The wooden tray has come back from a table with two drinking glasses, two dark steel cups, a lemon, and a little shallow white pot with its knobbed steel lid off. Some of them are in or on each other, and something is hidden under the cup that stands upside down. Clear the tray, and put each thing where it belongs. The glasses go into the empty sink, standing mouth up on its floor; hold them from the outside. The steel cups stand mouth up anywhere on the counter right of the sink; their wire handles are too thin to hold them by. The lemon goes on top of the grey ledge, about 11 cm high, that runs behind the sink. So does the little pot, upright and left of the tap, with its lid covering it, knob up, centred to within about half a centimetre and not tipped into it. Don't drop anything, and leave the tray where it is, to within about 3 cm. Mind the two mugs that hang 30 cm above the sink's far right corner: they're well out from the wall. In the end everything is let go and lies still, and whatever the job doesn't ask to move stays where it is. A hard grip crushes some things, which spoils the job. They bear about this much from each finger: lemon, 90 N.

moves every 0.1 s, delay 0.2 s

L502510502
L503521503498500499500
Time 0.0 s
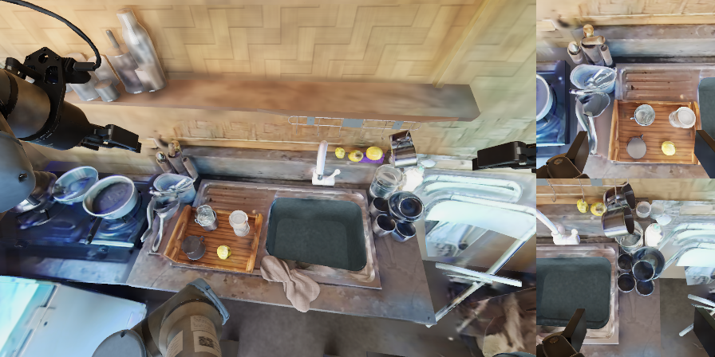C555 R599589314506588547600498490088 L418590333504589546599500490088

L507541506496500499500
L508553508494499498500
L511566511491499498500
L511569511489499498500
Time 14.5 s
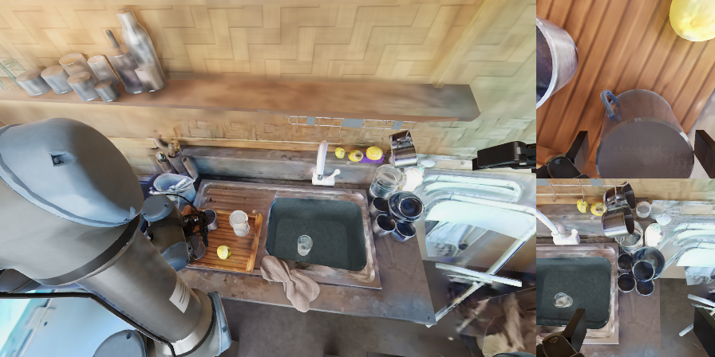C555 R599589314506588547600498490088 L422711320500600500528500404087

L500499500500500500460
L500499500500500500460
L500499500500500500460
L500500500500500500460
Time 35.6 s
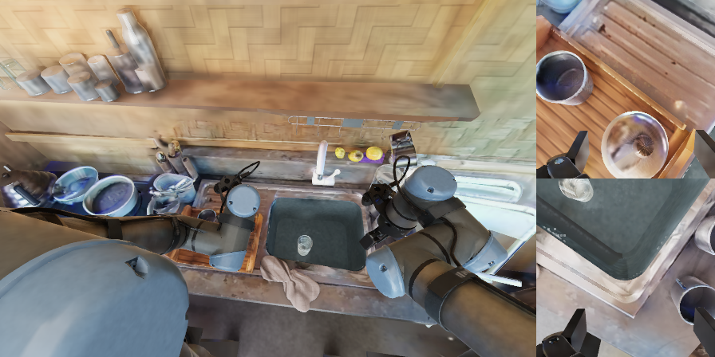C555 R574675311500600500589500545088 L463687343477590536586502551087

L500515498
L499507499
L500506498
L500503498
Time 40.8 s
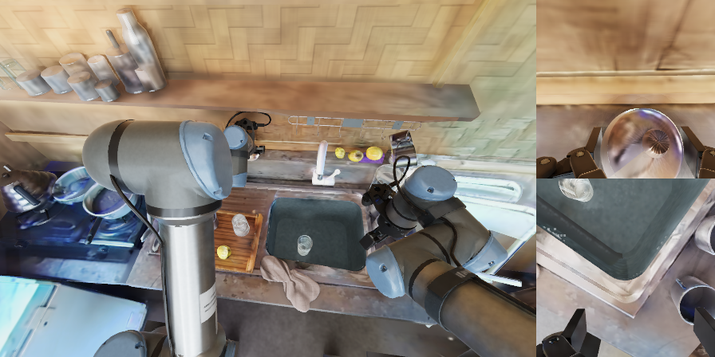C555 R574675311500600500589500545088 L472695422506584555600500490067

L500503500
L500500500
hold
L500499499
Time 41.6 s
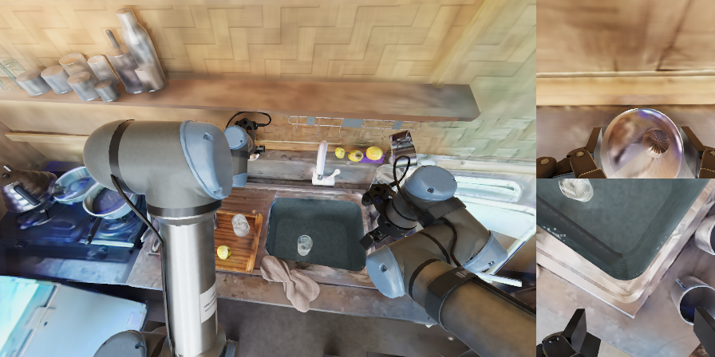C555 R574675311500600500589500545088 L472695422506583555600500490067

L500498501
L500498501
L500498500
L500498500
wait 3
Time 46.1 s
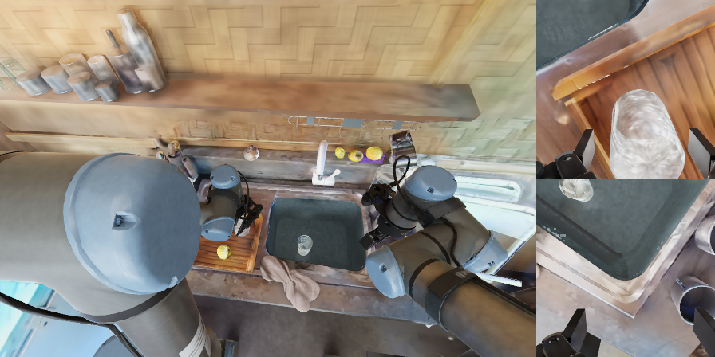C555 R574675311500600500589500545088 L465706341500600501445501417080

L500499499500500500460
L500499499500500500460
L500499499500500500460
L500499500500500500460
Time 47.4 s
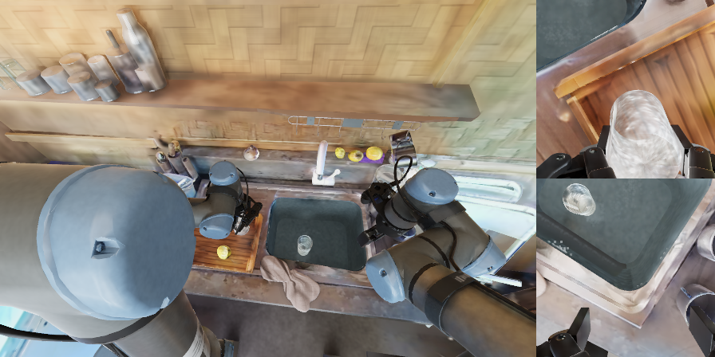C555 R572675313497600505591501541082 L465703340500600500445500417052

R468497532522526528500 L518468500467514477490
R470497530519523532500 L521476500467511474490
R472498528517521534500 L522478500468508472490
R472498525513517536500 L524480501470503469490
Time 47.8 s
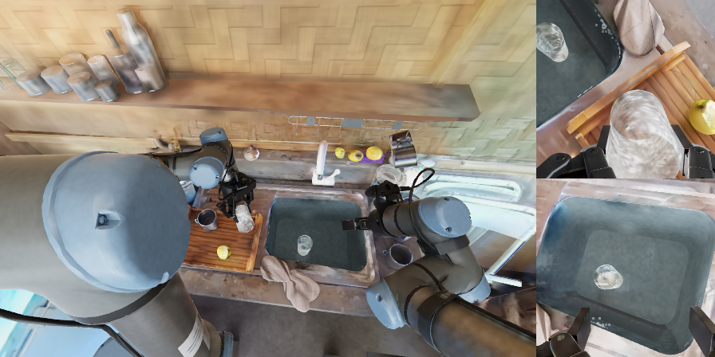C555 R560674324477591535597519516082 L469690340518592464431486429052

R471498522511516537500 L525480502471500468490
R467497520508512540500 L527481502473494467490
R463497517506510543500 L528481503474491468490
R455496510504505545500 L529479503477486470490
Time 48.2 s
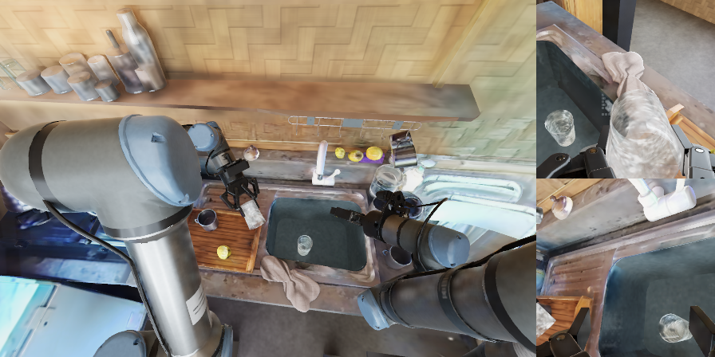C555 R548672335450561561578563500082 L479681340547554430421490440052

R450496501503503546500 L531478505479484472490
R442496485501499542500 L527479504485485480490
R438496473499497539500 L522482504489488486490
R440497470499496526500 L511490502495494494490
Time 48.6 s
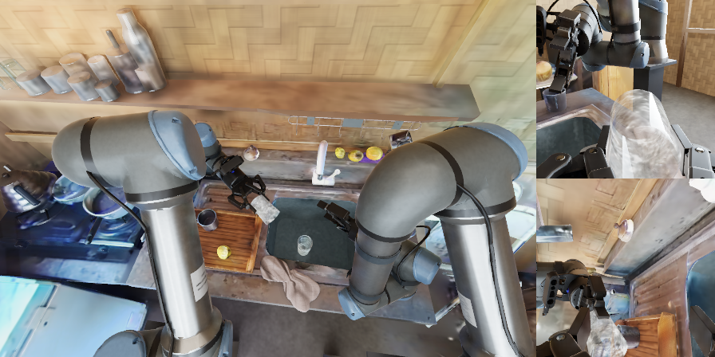C555 R532670338430523568532595501082 L490673341571511431430499428052

R444498476499497517500 L505497500497498497490
R459499494500499506500
R470500507
R487500511
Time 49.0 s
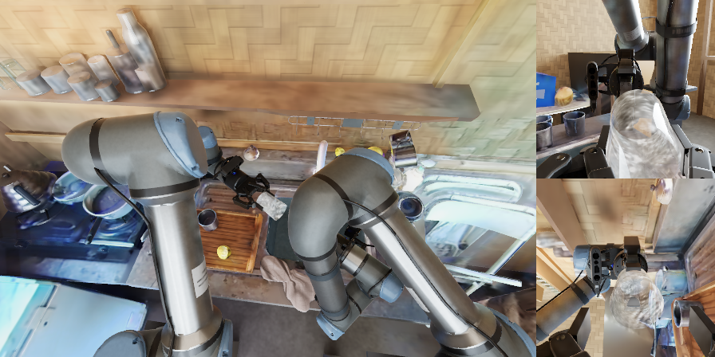C555 R511669329424500565501600500082 L494669341577500436436500423052

R493499504
hold
hold
hold
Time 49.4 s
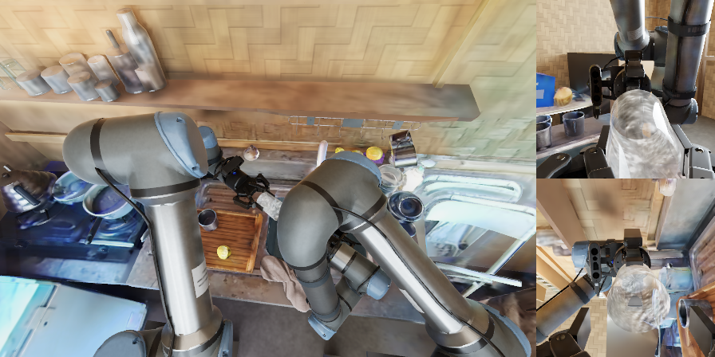C555 R506669331424500565500600500082 L494669341576500436436500424052

R493500506
R487500513
R479500519
R477499520
R478499518
R482499515
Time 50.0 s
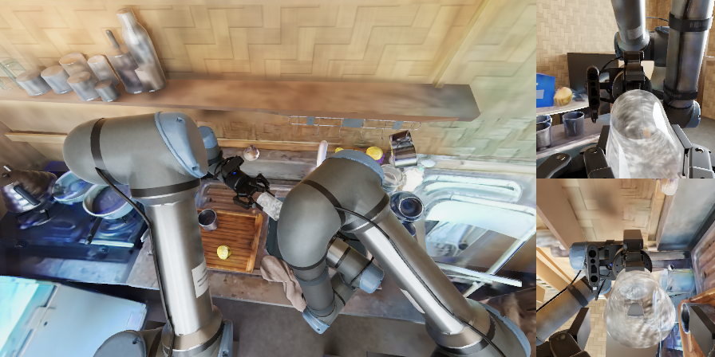C555 R501670336424499565500600500082 L494669341576500436436500424052

R490500508
R495500503
hold
hold
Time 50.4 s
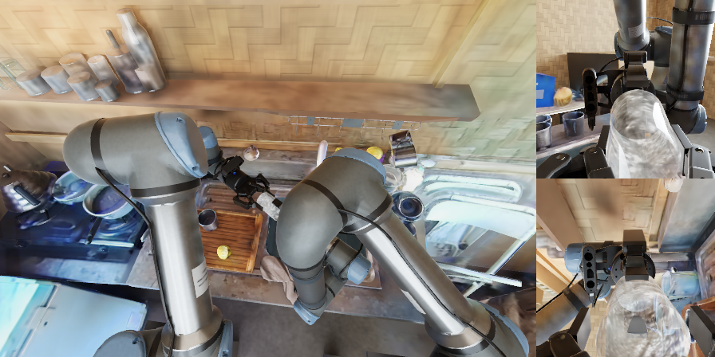C555 R495670341424499565499600500082 L494669341576500436436500424052

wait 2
R500500500500500500460
R500500500500500500460
R500500500500500500460
R500500500500500500460
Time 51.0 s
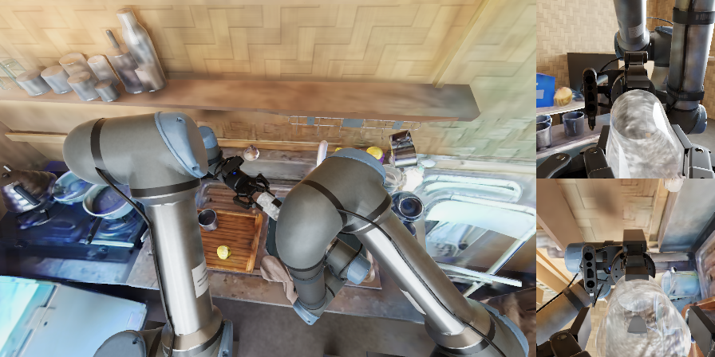C555 R495670341424499565499600500073 L494669341576500436436500424052

R500500500500500500460
R500500500500500500460
R501500500500500500460 L499500500500500500524
L499500501500500500524
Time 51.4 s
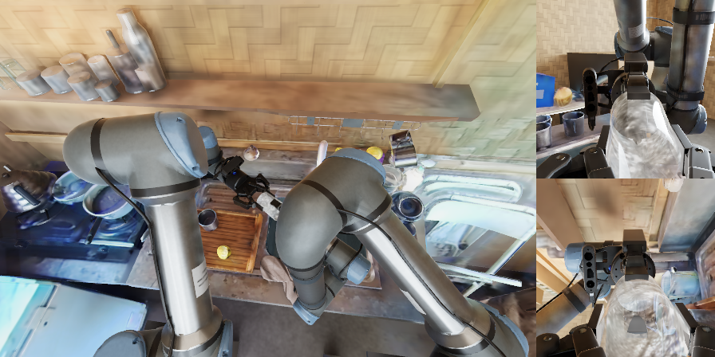C555 R495670341424499565499600500061 L494669341576500436436500424052

L499500501500500500524
R501500500 L499500501500500500519
R509500493 L491500506500500500507
R516500487 L483500512
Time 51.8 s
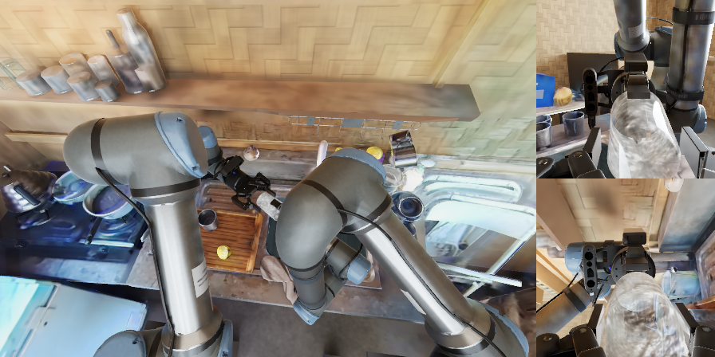C555 R495670341424499565499600500061 L494669342576500435435500424073

R530513485498501492490 L466505503505500504500
R538526489496502484490 L456510489510501507500
R544544498494504474490 L447517470517501515500
R543552506493504469490 L446521463521501519500
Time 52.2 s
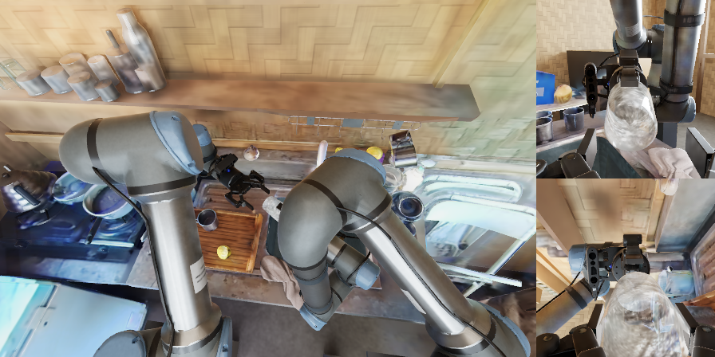C555 R502672337425504566504600499061 L486670343576504435435501424076

R540556510491502465490 L446525460523498525500
R539552510490500464490 L447527463523497527500
R537550507488497463490 L449532468521494529500
R538549505487496463490 L448535471520492529500
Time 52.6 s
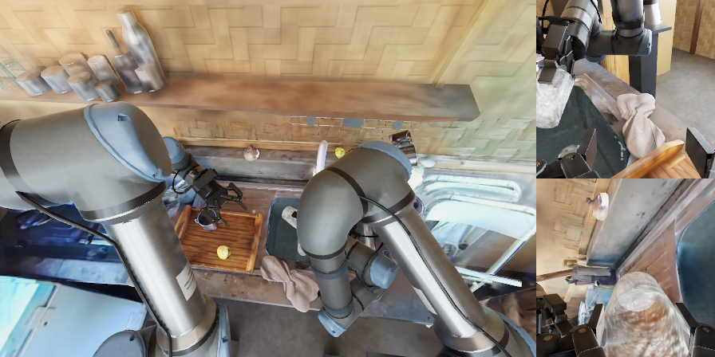C555 R516688338433533567537592491061 L469677332572533439434504425076

R538547502484493465490 L455542480517490526500
R538547500483491466490 L462547486515491523500
R540546497480489469490 L483542492509494515500
R540547494479488470490 L498532493505496508500
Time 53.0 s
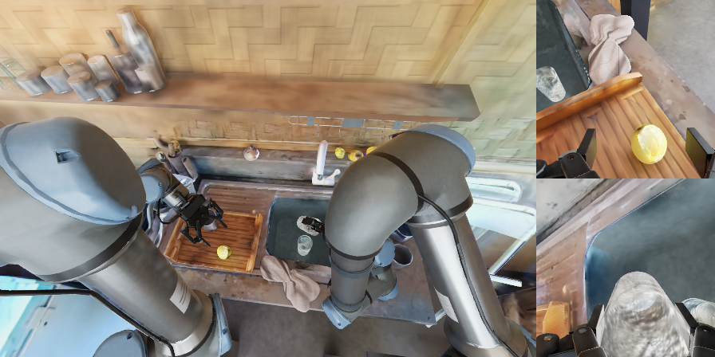C555 R531709340458574552578559480061 L449693321556573461442501419076

R542548490478487474490 L506516496
R542550488477486476490 L503507498
R539550486479487482490
R534551486481489486490
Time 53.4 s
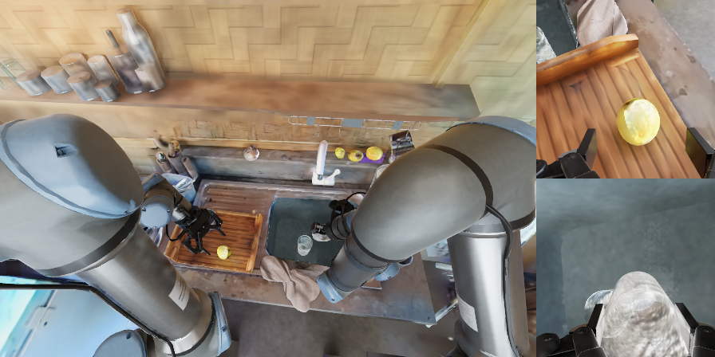C555 R546726337484596524596521483061 L447703319550581468446501416076

R521543489488493492490
R511535494492496495490
R503518498497498498490
R501508499
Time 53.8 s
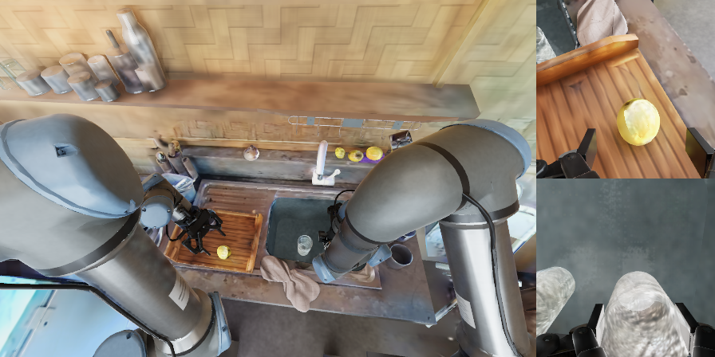C555 R556743333498600502600502493061 L447703319550581468446501416076

hold
hold
hold
R501506500 L505508496
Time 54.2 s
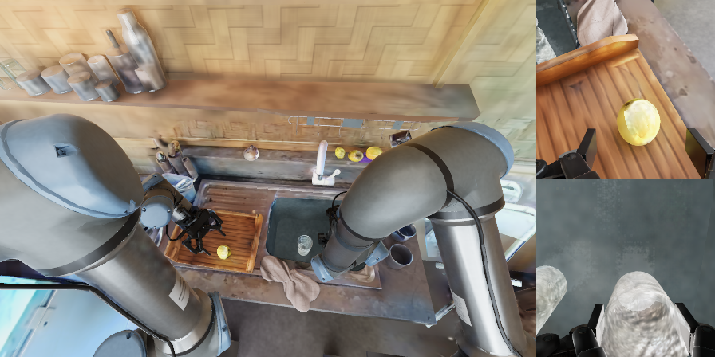C555 R557746332499600500600501494061 L447703319550581468446501416076

R501512500 L510516493
R500516500 L515523489
R500515500 L516524489
R500510500 L512518492
R500506500 L507511495
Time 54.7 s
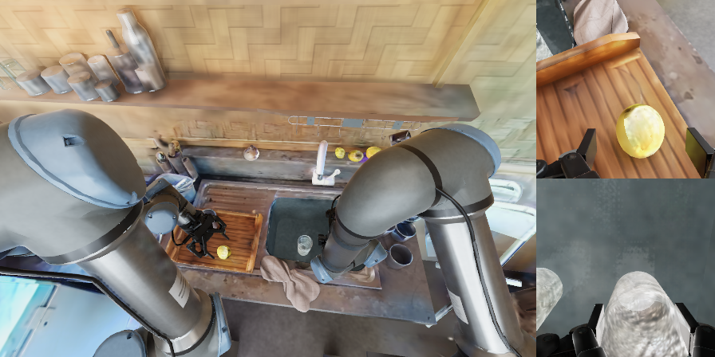C555 R557750332499600500600501494061 L450709316550581469446501416076

R500502500 L503504498
L502503497
L502502498
L501501499
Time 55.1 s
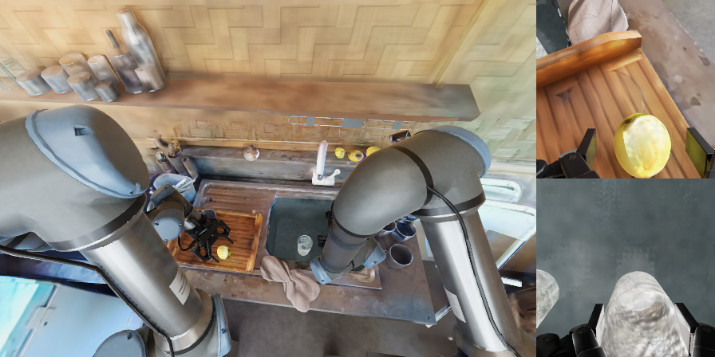C555 R557752332499600500600501494061 L453713315550581468446501416076

hold
hold
hold
R500501501 L500500499500501500460
R500502501 L500499500500501500460
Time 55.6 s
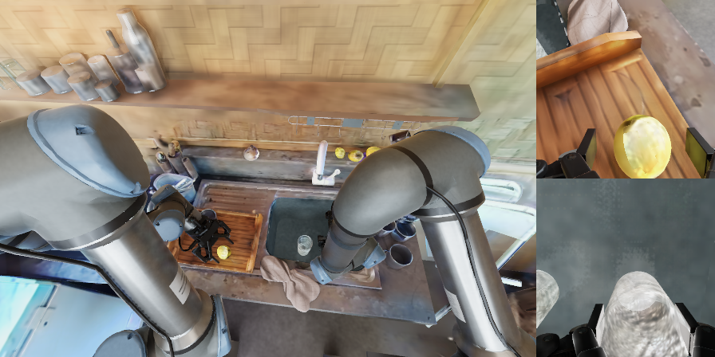C555 R557752332499600500600501494061 L453713315550581468446501416076

R500502500 L500499500500501500460
R500502500 L500499501500500500460
R500502500 L500500500500500500460
R500503500 L500500500500500500460
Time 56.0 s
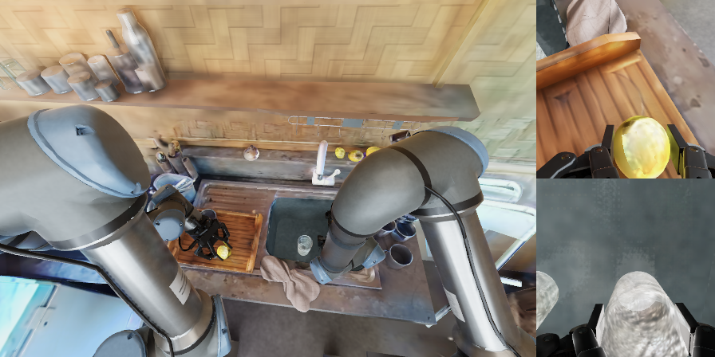C555 R557753332499600500600501494061 L453713314550581468445501417044

R500502500 L500500500500500500460
R500502500 L500500500500500500460
R500502500
R500502500
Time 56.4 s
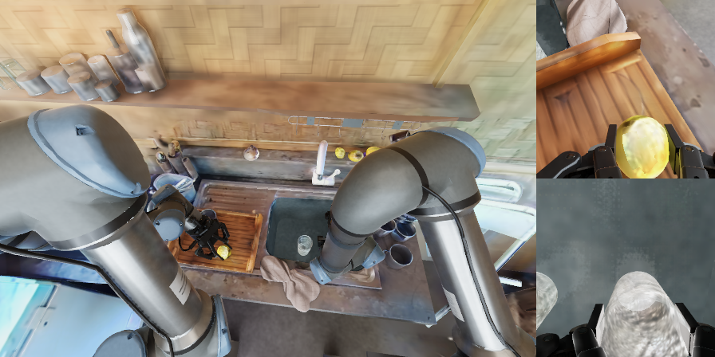C555 R557754332499600500600501494061 L453713314550581468445501416042

R500502500
R500502500
R500502500
R500500500
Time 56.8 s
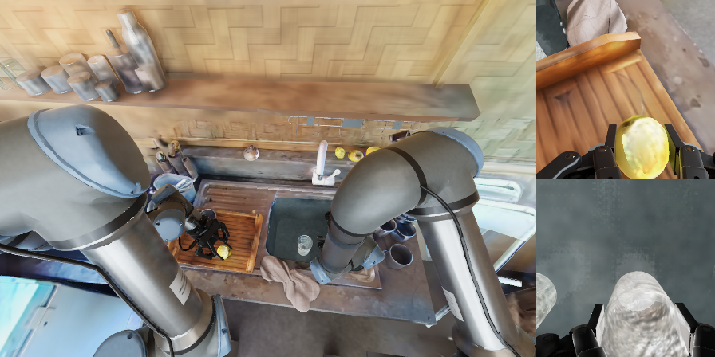C555 R557754332499600500600501494061 L453713314550581468445501416042

hold
R500499500
R500498500
R500497500
R500497500
R500498500
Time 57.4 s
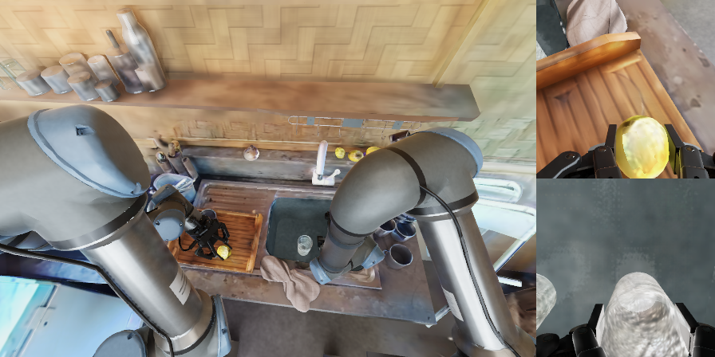C555 R557754332499600500600501494061 L453713314550581468445501416042

hold
hold
R500498500500500500527 L500489500
R500498500500500500527 L500477501
R500499500500500500527 L495462516500493505490
